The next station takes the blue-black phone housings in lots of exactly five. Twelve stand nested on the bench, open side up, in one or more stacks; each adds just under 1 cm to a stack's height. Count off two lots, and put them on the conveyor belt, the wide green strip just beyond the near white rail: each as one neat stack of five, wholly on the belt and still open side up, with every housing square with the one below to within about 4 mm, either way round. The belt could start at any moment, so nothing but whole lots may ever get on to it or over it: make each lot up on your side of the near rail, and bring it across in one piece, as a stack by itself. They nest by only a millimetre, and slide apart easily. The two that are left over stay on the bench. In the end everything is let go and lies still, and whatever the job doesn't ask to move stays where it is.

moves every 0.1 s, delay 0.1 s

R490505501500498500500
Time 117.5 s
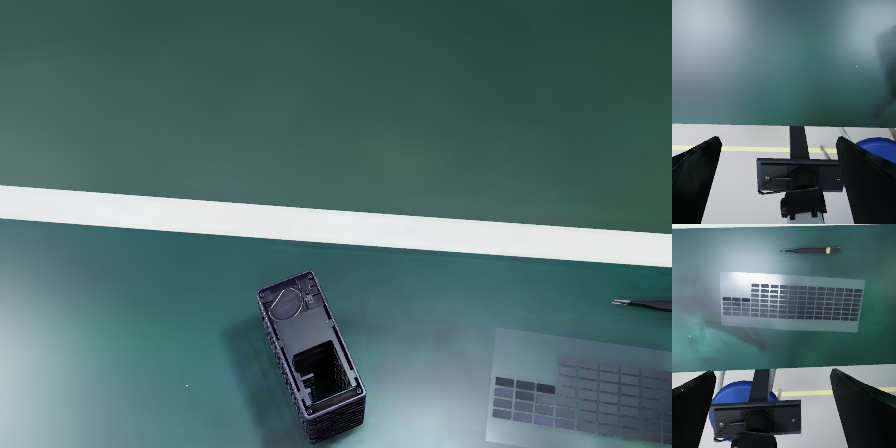C564 R566627295506589545599500486087 L425630310502591542600501492087

R480510502500496500500
R459518504501492500500
R444521503503490500500
R433523501504490500500
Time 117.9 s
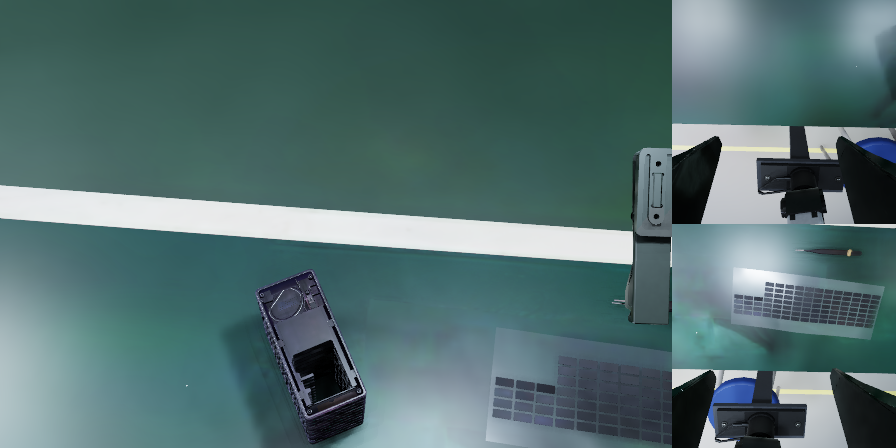C564 R557633297501590543600501496087 L425630310502591542600501492087

R432525501503491500500
R433528502502492500495
R434530503502492501495
R434530504502492501494
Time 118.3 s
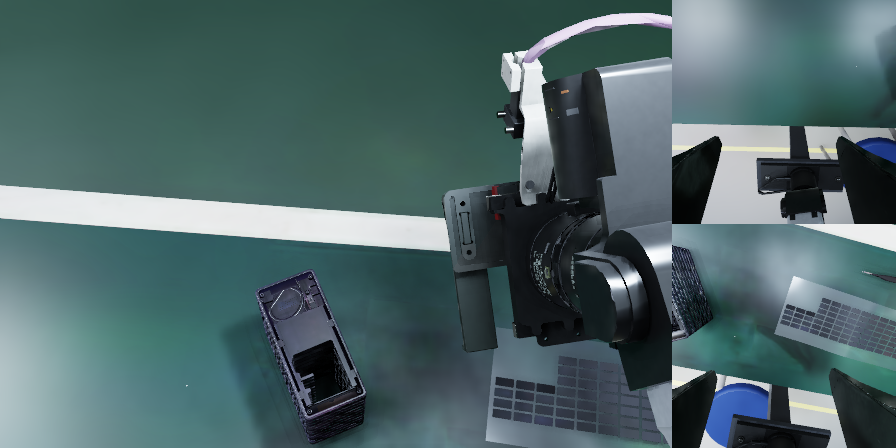C564 R532643300493589545599501514084 L425630310502591542600501492087

R434532505501492500500
R434536506500491499500
R434537506500491499500
R448538505500493499500
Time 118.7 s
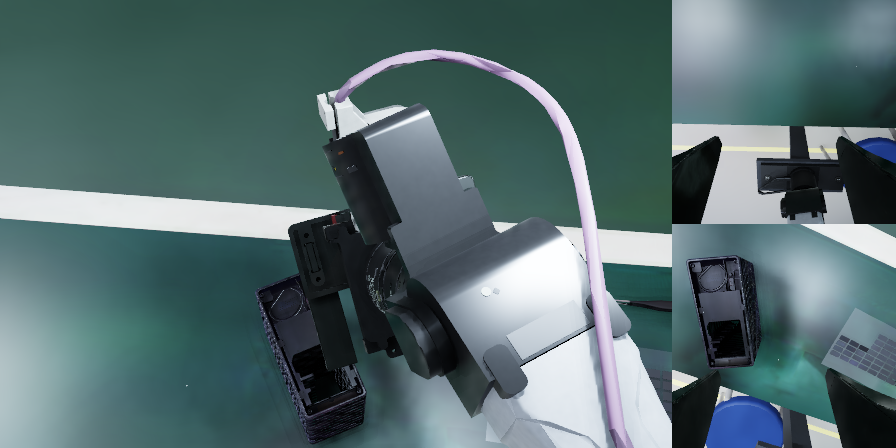C564 R507654303485588545596502529080 L425630310502591542600501492087

R461539504500495499500
R481534502
R492527501
R499515501
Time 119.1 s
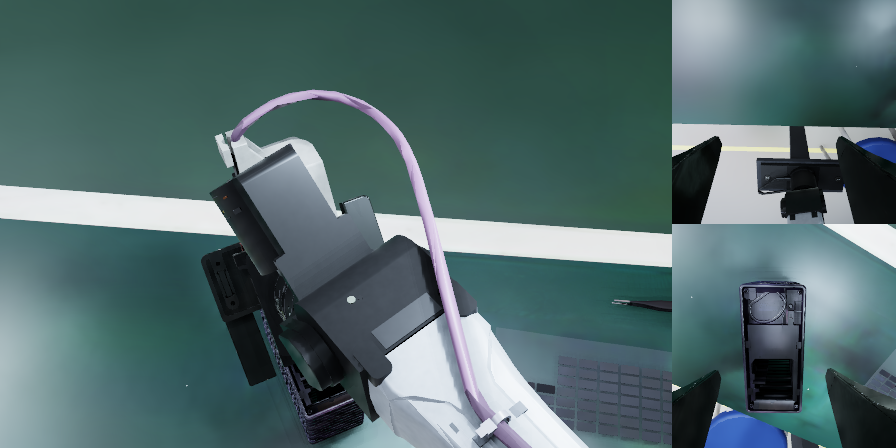C564 R495666305481588543593502536080 L425630310502591542600501492087

R500507501
R500503501
R499502501
R499502502
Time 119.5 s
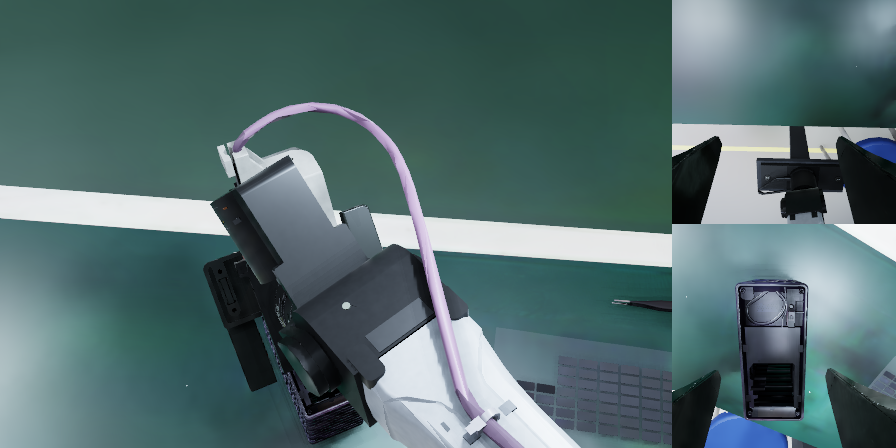C564 R495669304482589543593502536080 L425630310502591542600501492087

R499501502
hold
hold
hold
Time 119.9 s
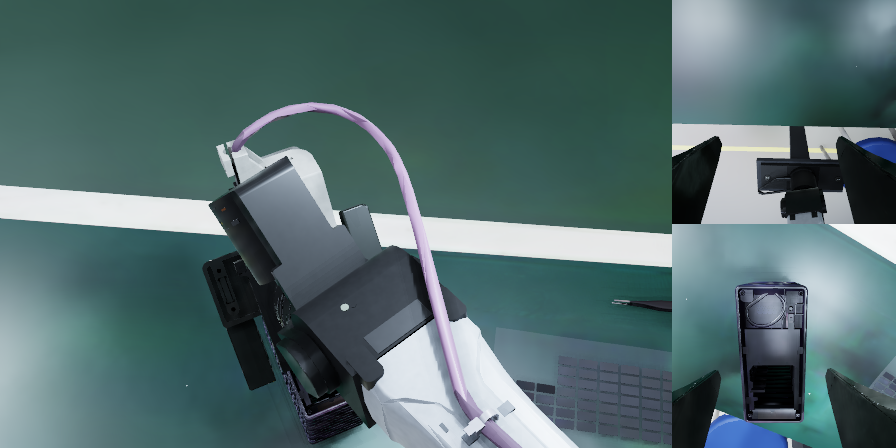C564 R495669305482588544594501535080 L425630310502591542600501492087

hold
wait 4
R499508500
R499516500
R500523499
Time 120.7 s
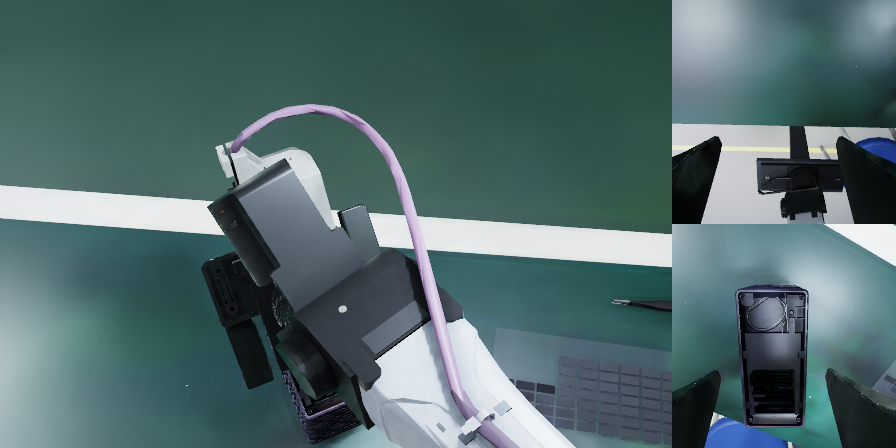C564 R494670305482588545594501535080 L425630310502591542600501492087

R501526498
R501527498
R501526498
R502521498
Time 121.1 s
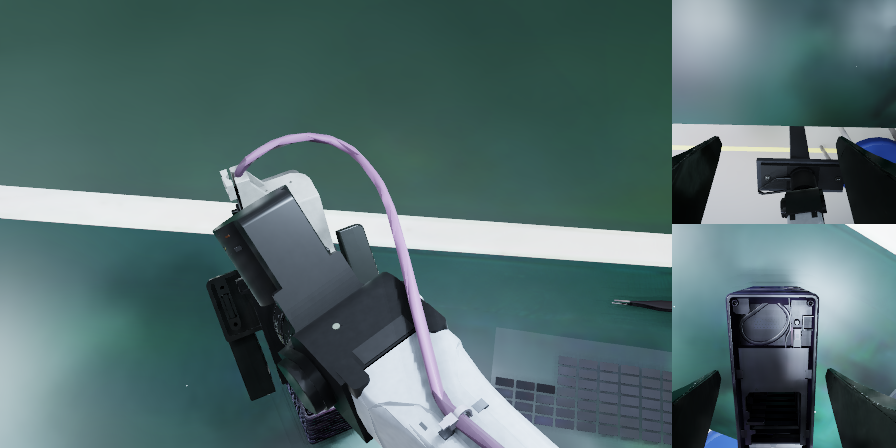C564 R494679305482588544594501535080 L425630310502591542600501492087

R502515499
R501507500
R500502500
hold
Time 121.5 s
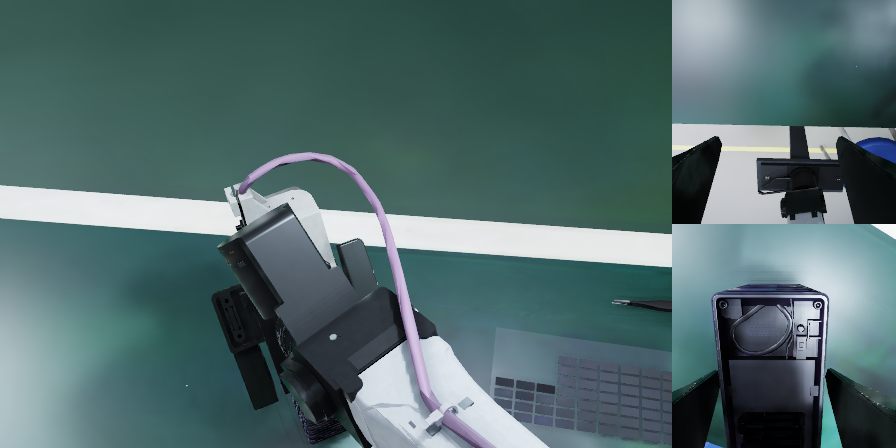C564 R494684305483588544594501535080 L425630310502591542600501492087

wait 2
R500500501500500500495
R500500500500500500495
R500500500500500500492
R500500500500500500492
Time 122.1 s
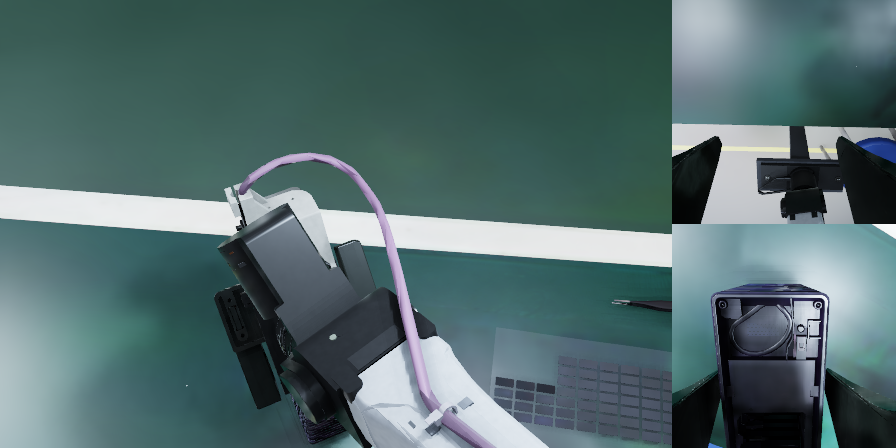C564 R494684305483588544594501535075 L425630310502591542600501492087

R500500500500500500492
R500499500500500500492
R500499501500500500492
R500500501500500500492
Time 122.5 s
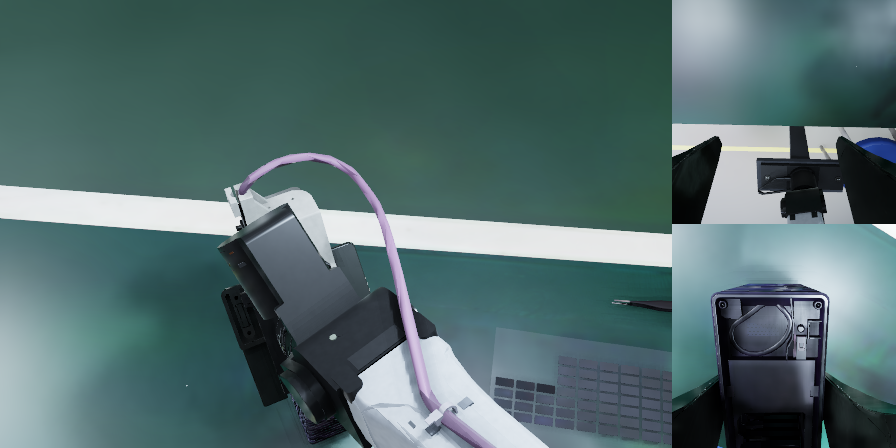C564 R494684305483588544594501535063 L425630310502591542600501492087

R500500500500500500492
R500499500500500500492
R500499500500500500492
R500500500500500500495
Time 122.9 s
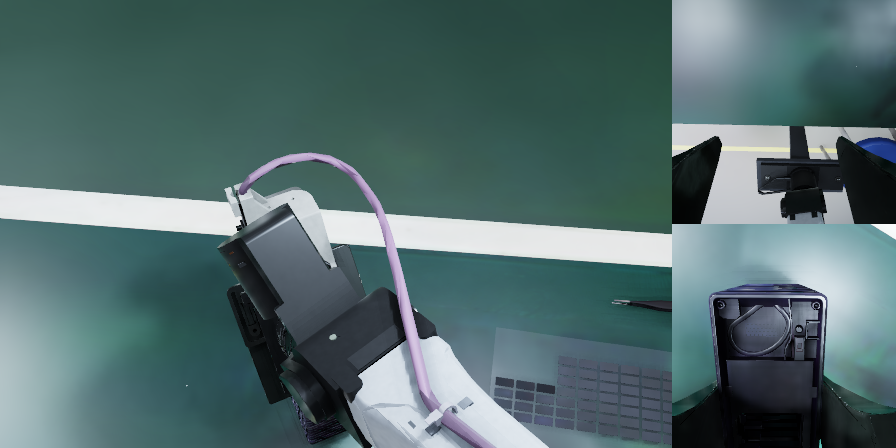C564 R494684305483588544594501535055 L425630310502591542600501492087

R500500500500500500495
R499496501501500501506
R499492501502500502500
R499487501503500503500
R498482502504500504500
R499476503503500502500
R500469504501501501500
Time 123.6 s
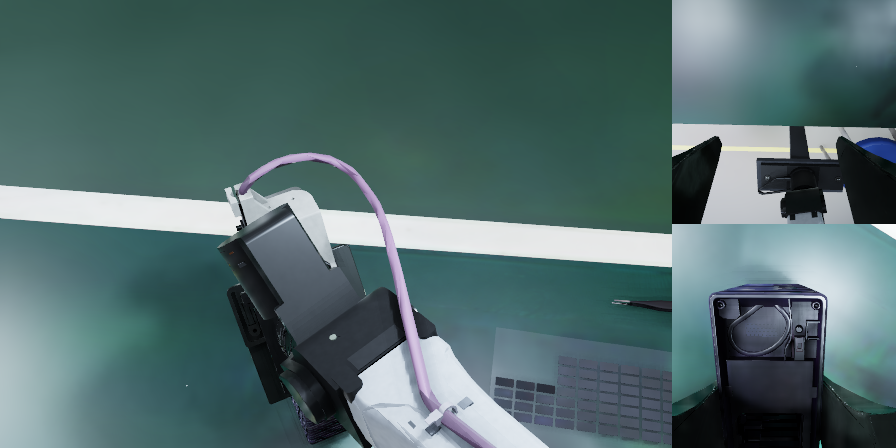C564 R495684305483589543594501535055 L425630310502591542600501492087

R507468519501506501500
R511470537504511503500
R518480547504516503500
R525491547502518501500
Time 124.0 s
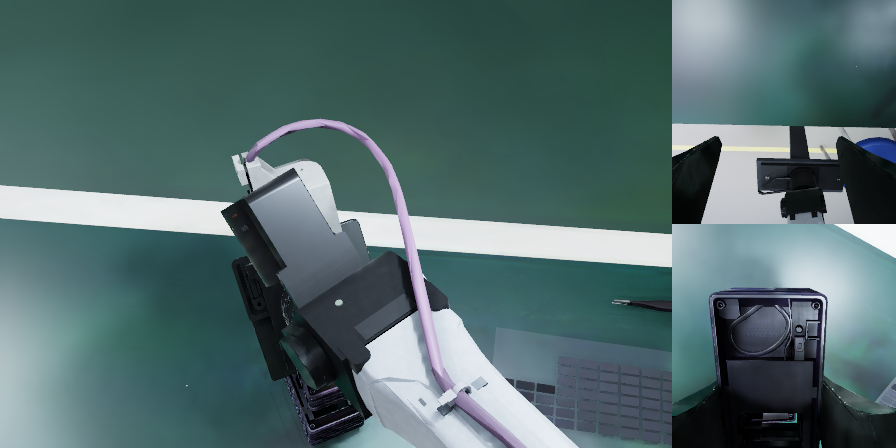C564 R497678309486589543596501530055 L425630310502591542600501492087

R524494541502517501500
R520491537503515501500
R515489529503511501500
R511489524503509501500
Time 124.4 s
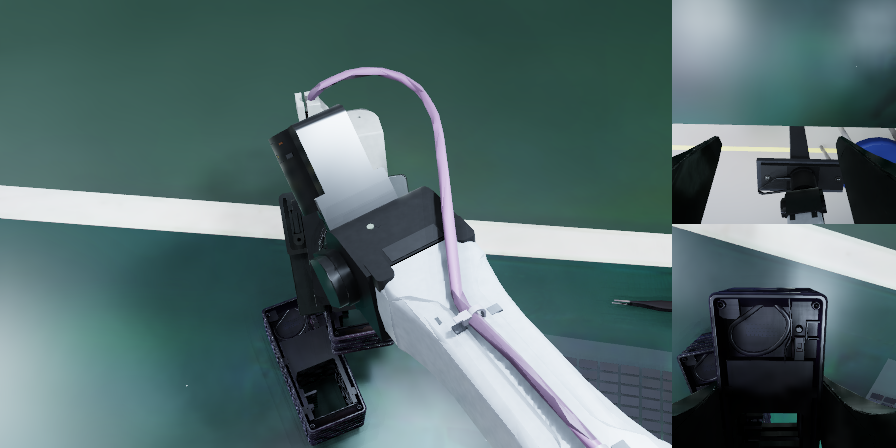C564 R504679320494589544599500513055 L425630310502591542600501492087

R507490516503506501500
R505490512503504501500
R503490509502503501500
R503490509502502501500
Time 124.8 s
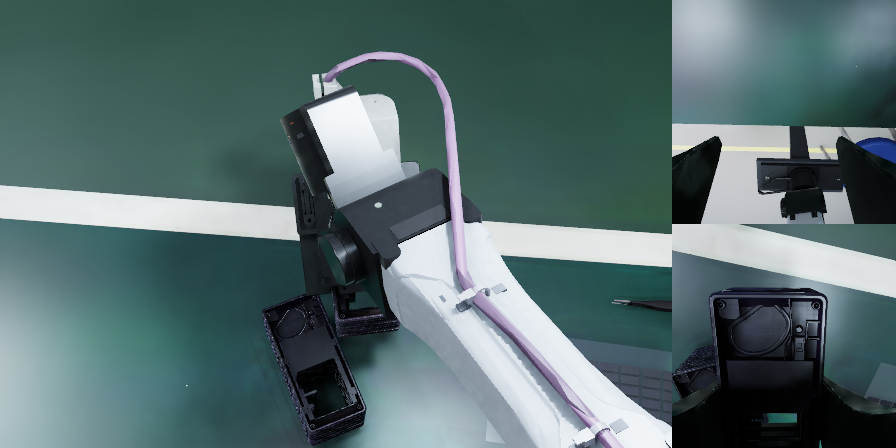C564 R506678323496589545600500509055 L425630310502591542600501492087

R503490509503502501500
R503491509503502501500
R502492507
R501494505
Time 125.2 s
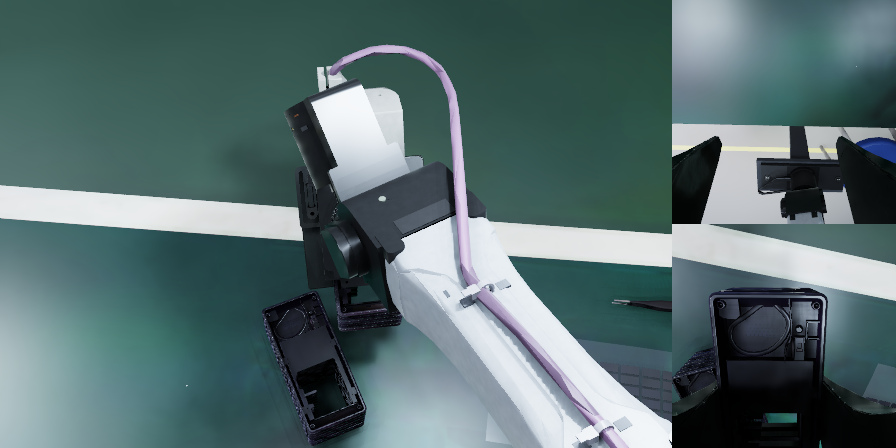C564 R506677324496589546600501508055 L425630310502591542600501492087

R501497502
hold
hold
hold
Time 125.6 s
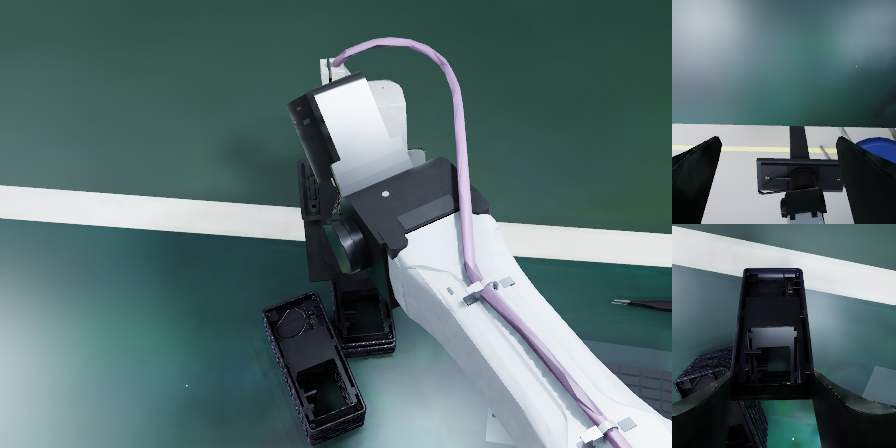C564 R506676325496588547600501507054 L425630310502591542600501492087

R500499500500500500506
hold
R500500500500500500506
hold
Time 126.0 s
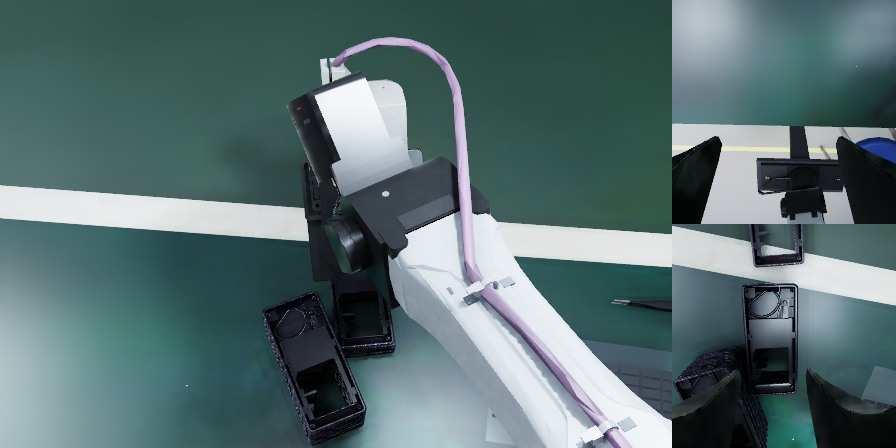C564 R507676325496588547600501507049 L425630310502591542600501492087

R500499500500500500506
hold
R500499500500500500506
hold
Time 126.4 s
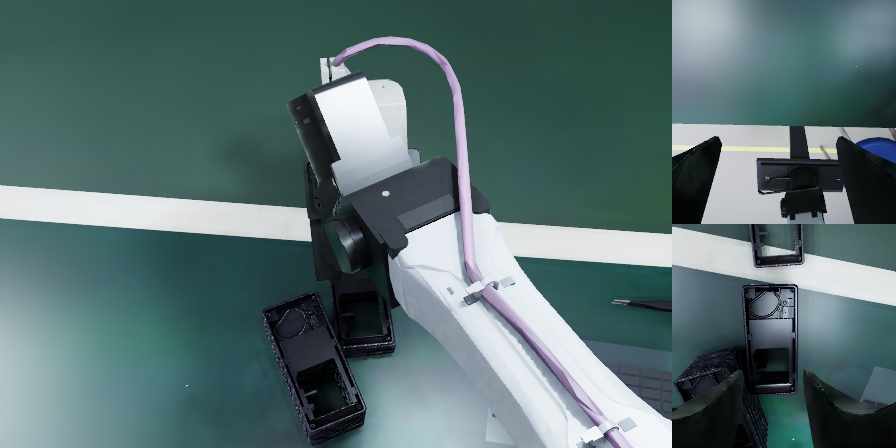C564 R506676325496588547600501507045 L425630310502591542600501492087

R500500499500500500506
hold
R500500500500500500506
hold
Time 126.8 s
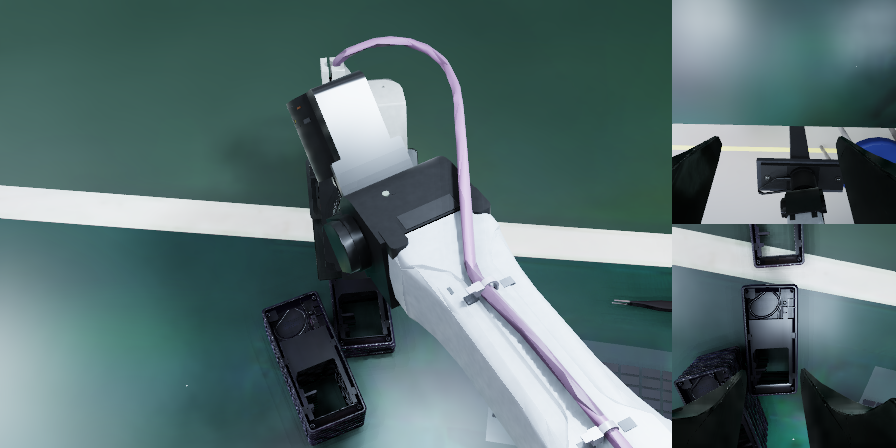C564 R506676325496588547600501507040 L425630310502591542600501492087

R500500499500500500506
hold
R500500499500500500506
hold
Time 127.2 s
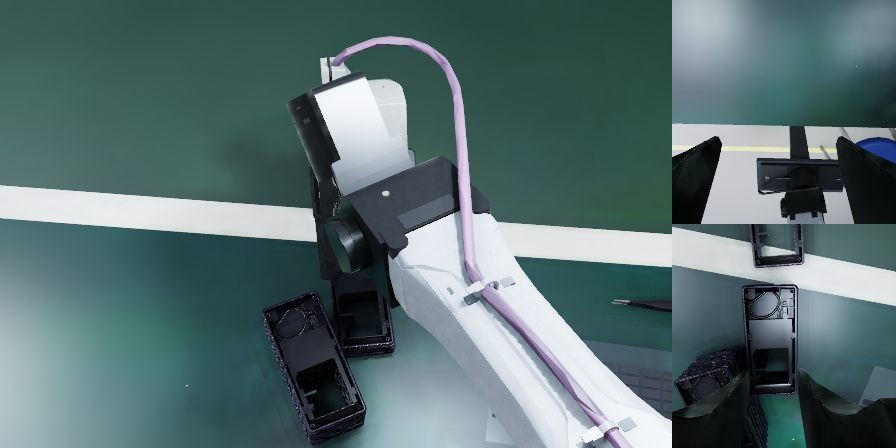C564 R506676325496588547600501507036 L425630310502591542600501492087

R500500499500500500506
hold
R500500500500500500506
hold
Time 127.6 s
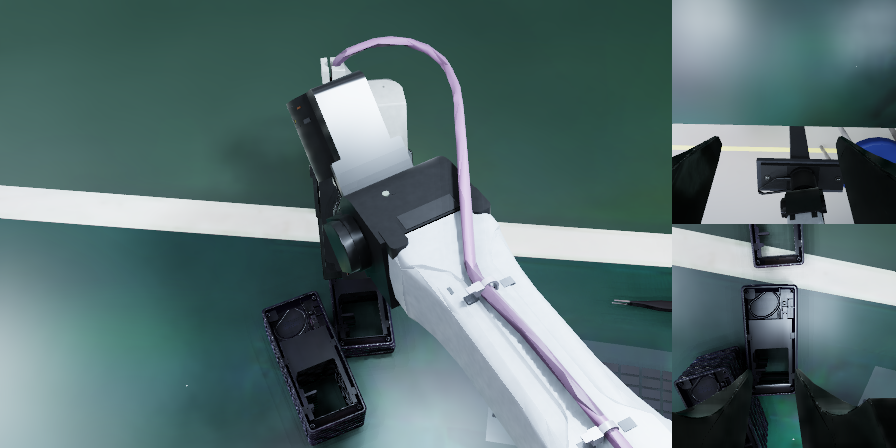C564 R506676325496588547600501507032 L425630310502591542600501492087

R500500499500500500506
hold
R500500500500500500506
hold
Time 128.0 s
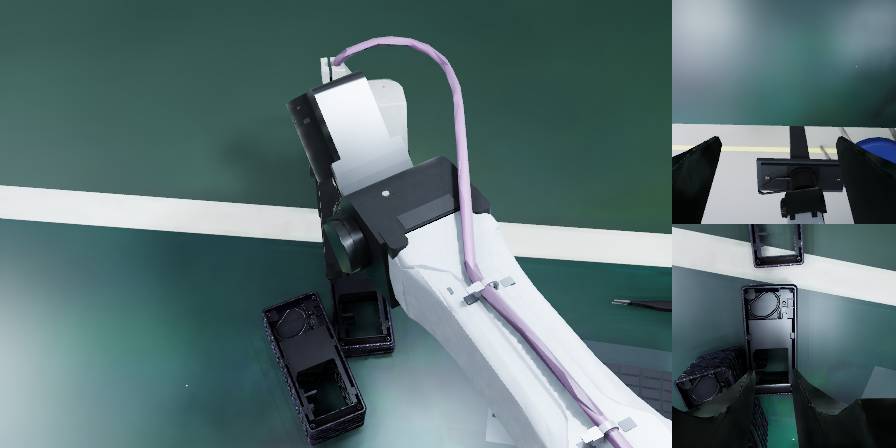C564 R506676325496588547600501507027 L425630310502591542600501492087

R500500500500500500506
hold
R500500499500500500506
hold
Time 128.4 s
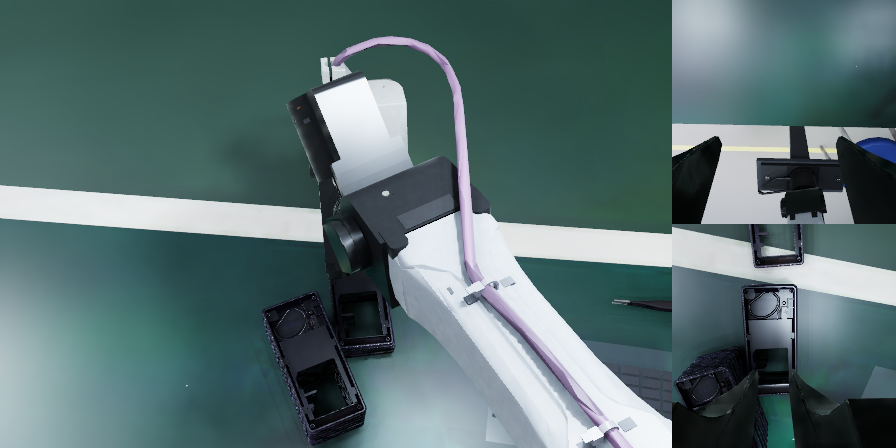C564 R506676325496588547600501507023 L425630310502591542600501492087

R500500500500500500506
hold
R500500499500500500506
hold
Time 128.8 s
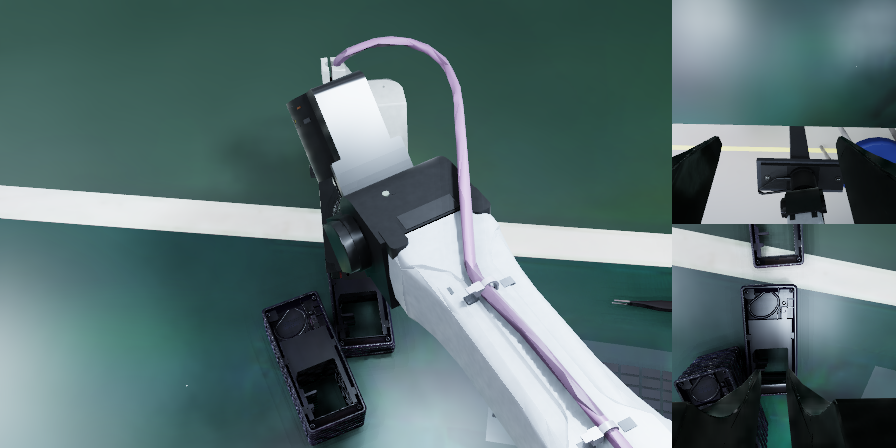C564 R507676325496588547600501507018 L425630310502591542600501492087

R500501499500500500506
hold
R500501499500499500506
hold
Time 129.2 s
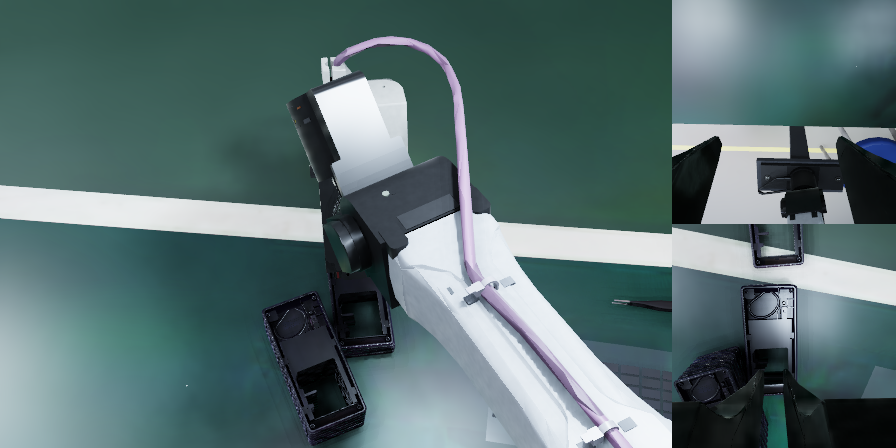C564 R507676325496588547600501506014 L425630310502591542600501492087

R500500499500499500506
hold
R500500500500500500506
hold
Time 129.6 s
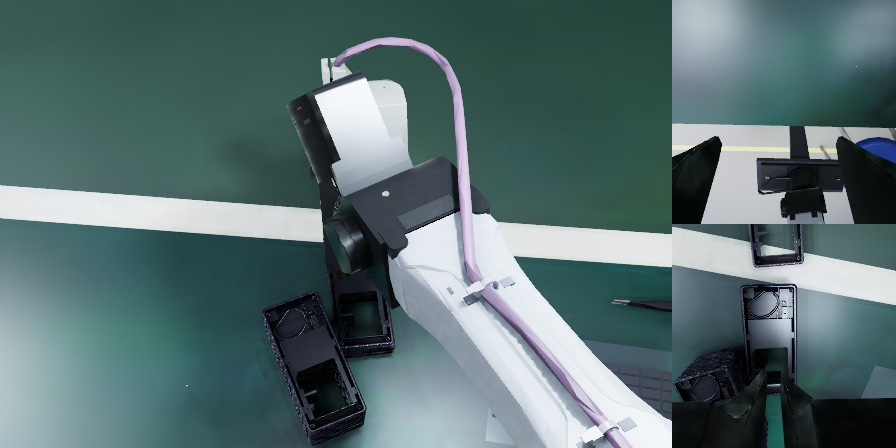C564 R507676325496588547600501506010 L425630310502591542600501492087

R500500500500500500506
hold
R500500500500500500506
hold
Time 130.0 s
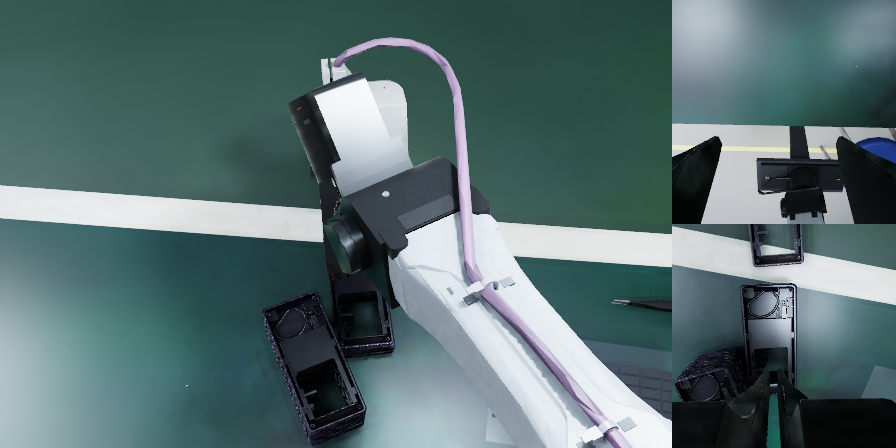C564 R507676325496588547600501506005 L425630310502591542600501492087

R500500500500500500506
hold
R500500500500500500506
hold
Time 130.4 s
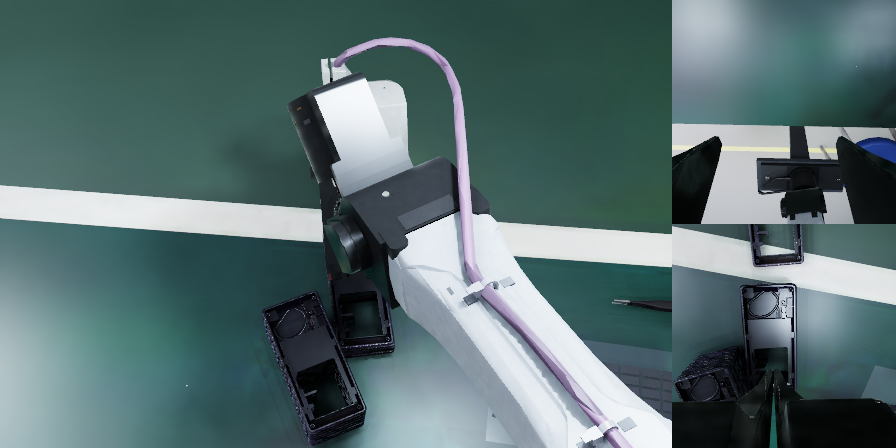C564 R507676325496588547600501506001 L425630310502591542600501492087

R500500500500500500506
hold
R499503509500499500540
R498505517500498500540
R497511533500497500540
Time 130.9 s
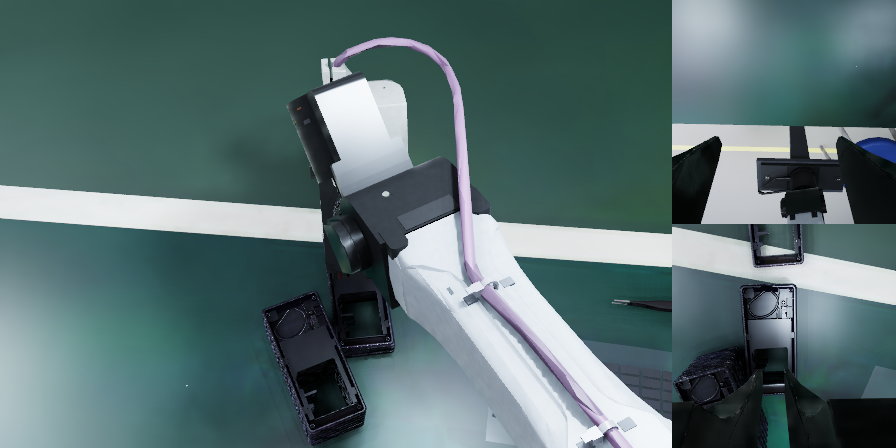C564 R507676325496588547600501506028 L425630310502591542600501492087

R496517548499495500537
R495524552498494500529
R494526550498493500511
R493525543498493500500
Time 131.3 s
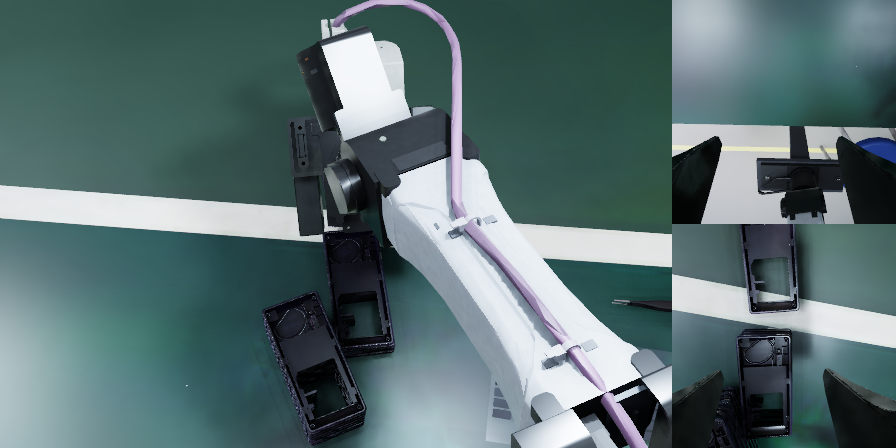C564 R507680339496588548600501508076 L425630310502591542600501492087

R492524538499494500500
R493525531498495500500
R494526527498496500500
R495527523497497500500
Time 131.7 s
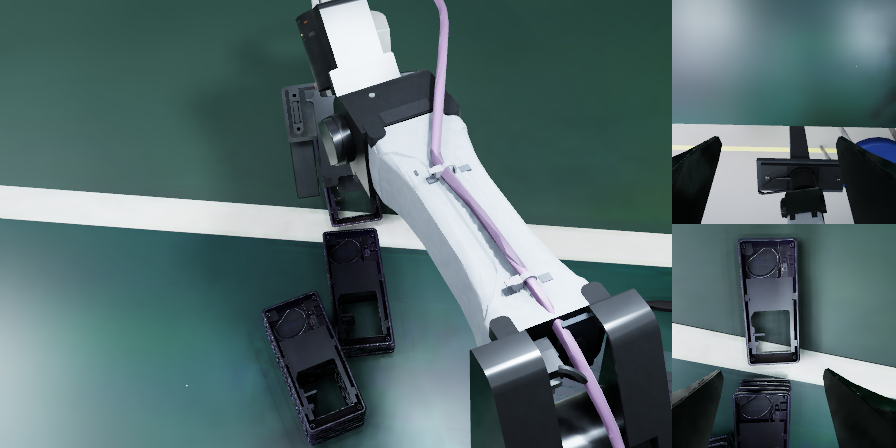C564 R506685351495587549599500511076 L425630310502591542600501492087

R496527521497497500500
R496525518498498501500
R496524516498498501500
R497519512498498501500
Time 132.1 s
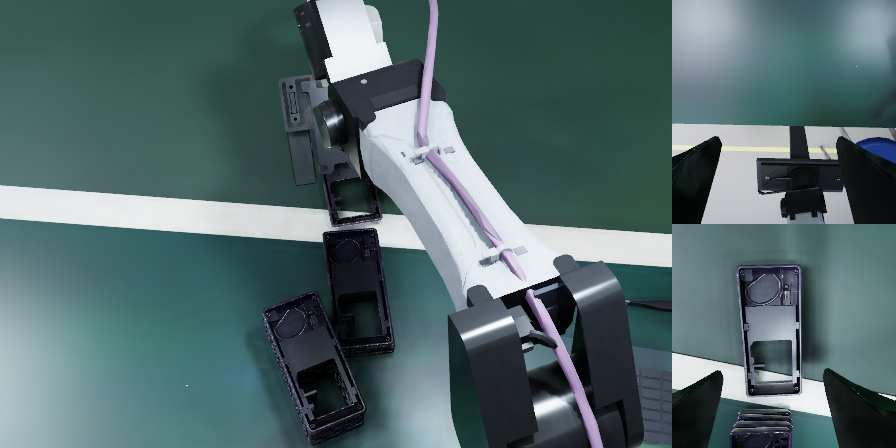C564 R505691357494588548599500512076 L425630310502591542600501492087

R497514509
R498511506
R499510505
R499511504
